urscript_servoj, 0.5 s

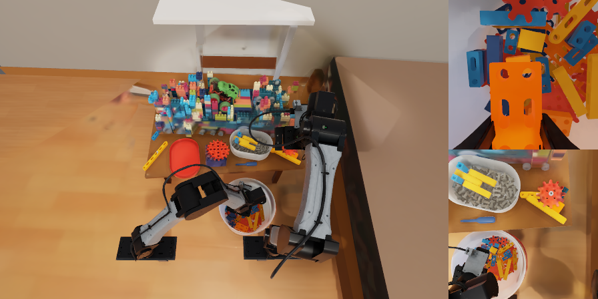R joints -12 77 98 -84 -6 -12, 275 -272 609, 48 0 -88, 1 -100 1, 98. L joints -66 135 71 -19 -10 -49, 187 -122 174, 21 -3 -98, -29 -96 -3, 30. Camera -122 -49 1233, 50 -1 -86, -1 -100 0
servoj([-0.2132, 1.3383, 1.7110, -1.4603, -0.1034, -0.2058]) # right
rq_move(0) # right
servoj([-1.1539, 2.3645, 1.2476, -0.3391, -0.1779, -0.8525]) # left
rq_move(178) # left

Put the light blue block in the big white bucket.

servoj([-1.1549, 2.3752, 1.2865, -0.3487, -0.1872, -0.8523]) # left
rq_move(116) # left
